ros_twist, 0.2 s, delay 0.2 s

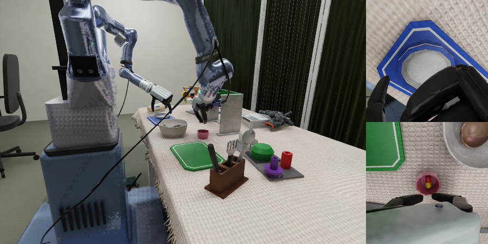R 392 -80 64, 15 -1 -99, -3 100 -1, 14, tips -11 79 129, -9 117 135, -16 85 83, -34 84 78, -53 89 76. L 286 266 42, -11 -13 -99, 76 -65 0, 99, tips 20 38 128, 20 153 136, 23 85 77, 39 86 69, 57 92 62. Camera 102 -782 286, 27 92 -28, 96 -28 0

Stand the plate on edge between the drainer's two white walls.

right_twist: {linear: {x: 0.000, y: 0.000, z: 0.000}, angular: {x: 0.00, y: 0.00, z: 0.00}}
right_gripper: {position: 0.020}
right_thumb: {thumb_x: 0.000, thumb_y: 0.000, thumb_z: 0.000}
right_index: {index_x: 0.000, index_y: 0.000, index_z: 0.000}
right_middle: {middle_x: 0.000, middle_y: 0.000, middle_z: 0.000}
right_ring: {ring_x: 0.000, ring_y: 0.000, ring_z: 0.000}
right_little: {little_x: 0.000, little_y: 0.000, little_z: 0.000}
left_twist: {linear: {x: 0.000, y: -0.003, z: -0.027}, angular: {x: 0.00, y: 0.00, z: 0.00}}
left_gripper: {position: 0.104}
left_thumb: {thumb_x: 0.000, thumb_y: 0.000, thumb_z: 0.000}
left_index: {index_x: 0.000, index_y: 0.000, index_z: 0.000}
left_middle: {middle_x: 0.000, middle_y: 0.000, middle_z: 0.000}
left_ring: {ring_x: 0.000, ring_y: 0.000, ring_z: 0.000}
left_little: {little_x: 0.000, little_y: 0.000, little_z: 0.000}
